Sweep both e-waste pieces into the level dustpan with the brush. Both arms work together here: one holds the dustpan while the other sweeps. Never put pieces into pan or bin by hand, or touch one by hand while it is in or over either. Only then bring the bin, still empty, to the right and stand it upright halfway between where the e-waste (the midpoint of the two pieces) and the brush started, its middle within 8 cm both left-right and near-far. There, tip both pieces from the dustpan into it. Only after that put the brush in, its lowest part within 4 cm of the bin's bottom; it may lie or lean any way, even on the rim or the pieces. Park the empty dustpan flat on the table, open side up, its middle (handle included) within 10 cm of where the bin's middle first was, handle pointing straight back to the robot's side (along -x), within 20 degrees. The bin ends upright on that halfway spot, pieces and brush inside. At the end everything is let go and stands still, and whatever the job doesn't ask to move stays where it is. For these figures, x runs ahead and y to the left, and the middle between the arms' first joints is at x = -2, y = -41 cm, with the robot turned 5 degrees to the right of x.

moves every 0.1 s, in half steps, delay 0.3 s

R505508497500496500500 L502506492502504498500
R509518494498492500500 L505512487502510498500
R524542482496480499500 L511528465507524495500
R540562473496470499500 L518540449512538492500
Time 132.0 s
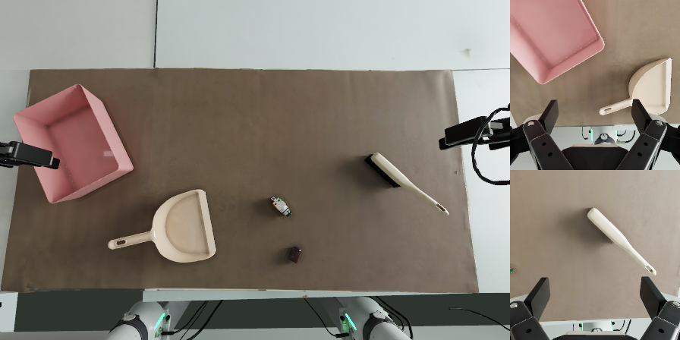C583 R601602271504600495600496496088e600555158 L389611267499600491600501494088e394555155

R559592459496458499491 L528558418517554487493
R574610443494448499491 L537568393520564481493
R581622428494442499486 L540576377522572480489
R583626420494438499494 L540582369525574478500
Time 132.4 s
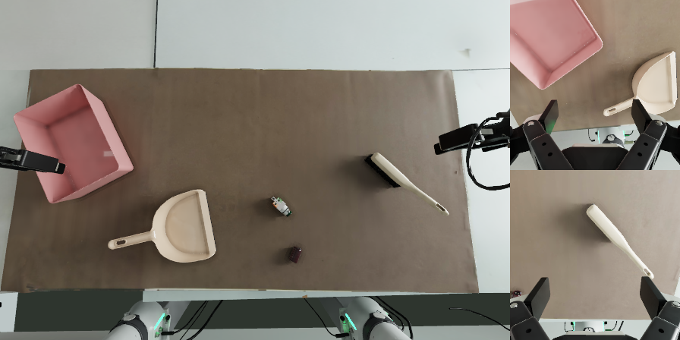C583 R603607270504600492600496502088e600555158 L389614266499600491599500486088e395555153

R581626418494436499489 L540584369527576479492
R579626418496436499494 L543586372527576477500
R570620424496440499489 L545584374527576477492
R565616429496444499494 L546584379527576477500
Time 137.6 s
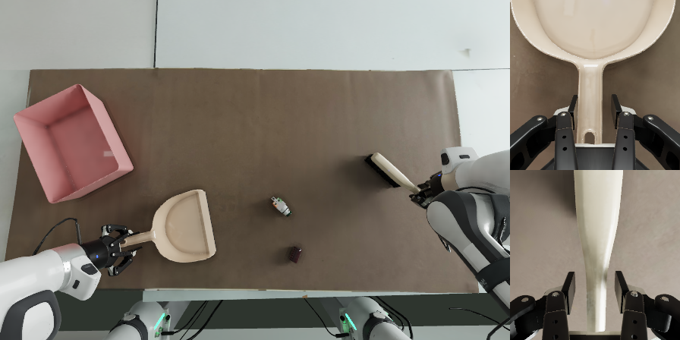C583 R633675249512599488571500571043e605554153 L409673217531595508520502402042e381562103

R501504504500502500462 L499498506498502502463e514492511
R501502504500502500479 L499498504500502500472e515496507
R501502504500502498479 L500498502500500500472
R501502504500502498479 L496498501500500502472
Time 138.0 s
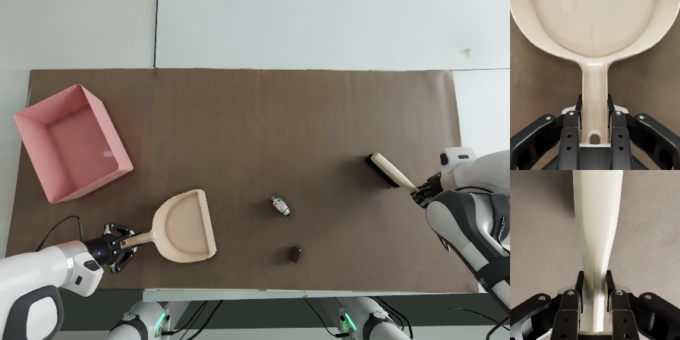C583 R633676248512598488571500571022e605554153 L408674217531595507520501402029e381561106

R501490504 L491488502
R501480504 L491478502
R501452504 L492460500
R501424504 L492444498
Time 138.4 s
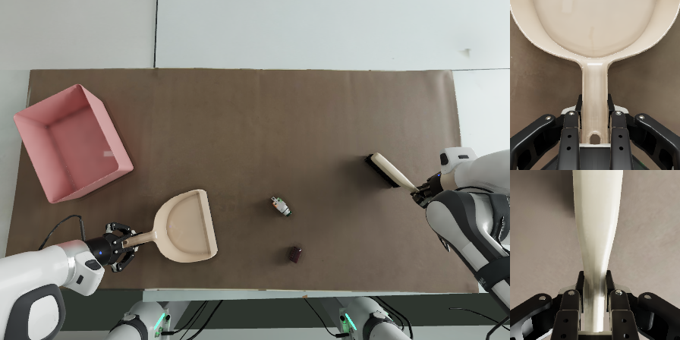C583 R633676248512598487571500571021e605554153 L409675217531595507520500402029e382560107

R500408502 L493444497
R496402499 L493446493
R493416495 L492458488
R491434492 L492468486
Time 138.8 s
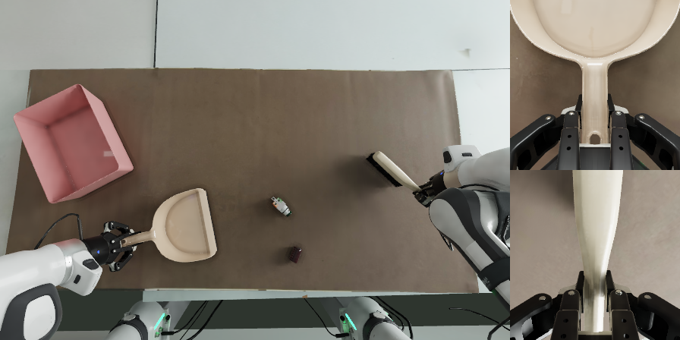C583 R633672249512598487571500570021e605554153 L409672219531595506519501402029e383560106

R490454490 L493476484
R490468490 L493478484
R489474492 L493478484
R489476492 L493478484
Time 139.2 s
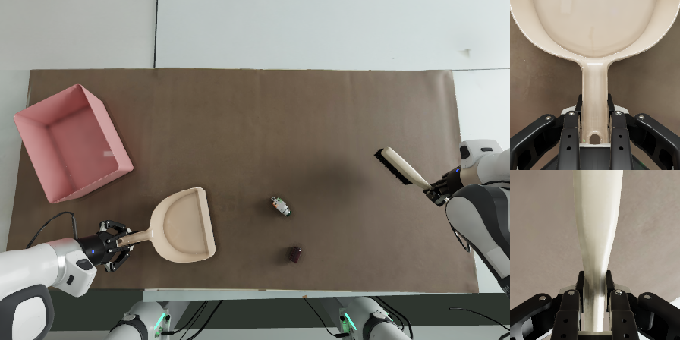C583 R634664250513598487572500570021e605553149 L409669220531595506518501402029e383560105

R489476492 L493478484
R489476492 L493478484
R489476492 L494480487
R489476492 L496484491
R491478494 L497492495
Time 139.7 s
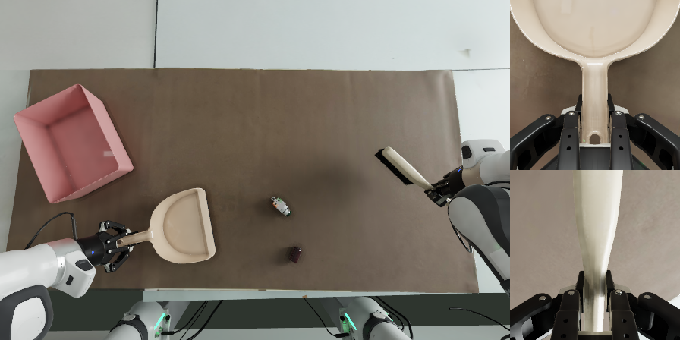C583 R634663250512598487572500569021e605553149 L409668219531595506518500402029e383561105

R493482495 L496500497
R496490497 L496506497
L496508497
L496508497
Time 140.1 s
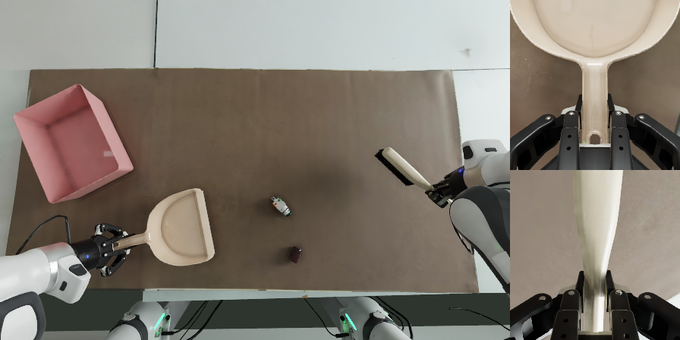C583 R633661249513598487572500570021e604553148 L409665218531595507519501402029e384562101

L496508497
L496508497
L496508497
L496506497
L496506497
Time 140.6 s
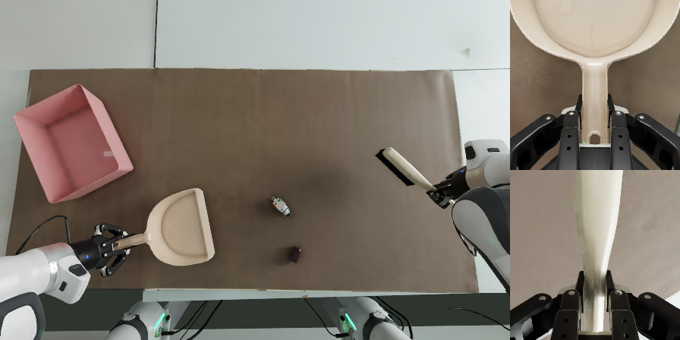C583 R633660249513598488571500570021e604553147 L409665218531595507520501402029e384562101

L496504499
L496502499
L496502501
L496502501
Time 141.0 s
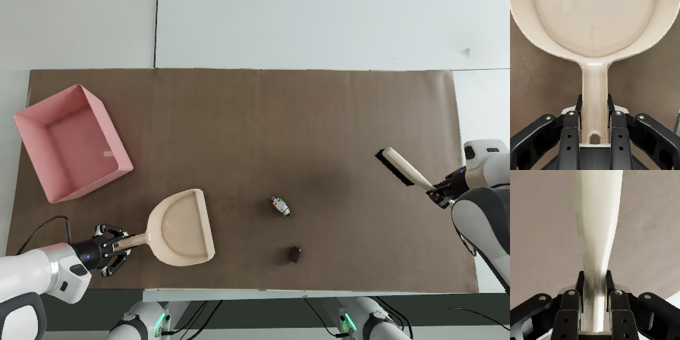C583 R633660249513598487571500570021e604552146 L409666218531595506520500402029e384562101

R494502491500506502490 L502502509500504502490
R485502483500510502490 L509502518500506502490
R459502461500524502490 L526500542502516502490
R434500442502536500490 L544500566502524502490
R402496416504550501490 L568502601502534502490
R378492395504562503490 L583506626500542502490
R365490378505568505490 L594512645498546502490
R360490371507572505490 L602518655496548501490
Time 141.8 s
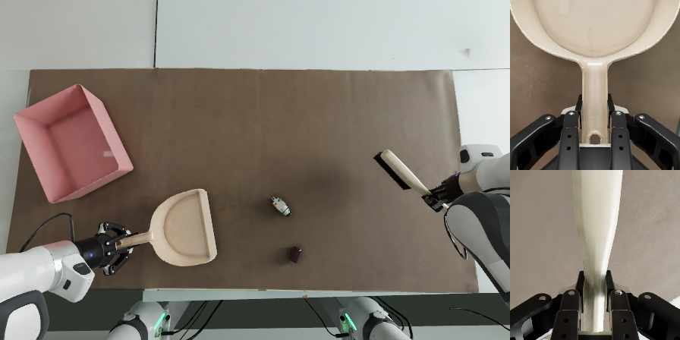C583 R628661244512598484578500563021e604552144 L412664220531595506515501401029e383561105

R360492371507574505490 L603522659496546501490
R362492371507576505490 L606522657496546499490
R364494373507576505490 L607520651496546499490
R365494376507576505490 L608516645496548497490
